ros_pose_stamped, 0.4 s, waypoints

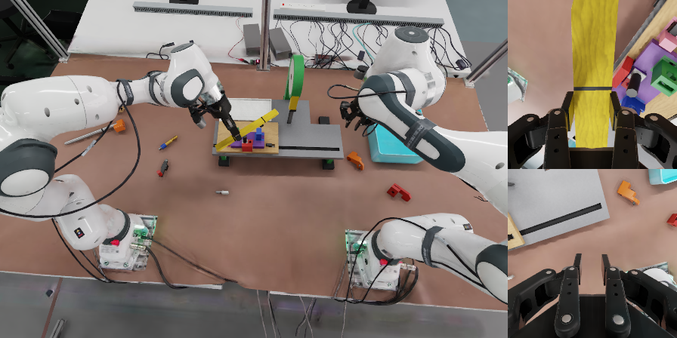R 342 -327 390, 0 0 -100, -28 -96 0, 26. L 336 70 301, -21 -40 -89, 82 43 -38, 37. Camera -163 -22 1113, 41 2 -91, 7 -100 1
right_pose: {position: {x: 0.3424, y: -0.3270, z: 0.3905}, orientation: {x: -0.990, y: 0.140, z: 0.002, w: 0.002}}
right_gripper: {position: 0.0257}
left_pose: {position: {x: 0.3365, y: 0.0702, z: 0.3010}, orientation: {x: 0.482, y: 0.845, z: -0.232, w: 0.009}}
left_gripper: {position: 0.0374}

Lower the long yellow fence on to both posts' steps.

right_pose: {position: {x: 0.3425, y: -0.3273, z: 0.3911}, orientation: {x: -0.990, y: 0.140, z: 0.002, w: 0.001}}
left_pose: {position: {x: 0.3460, y: 0.0689, z: 0.3162}, orientation: {x: 0.476, y: 0.847, z: -0.236, w: 0.014}}
left_gripper: {position: 0.0000}
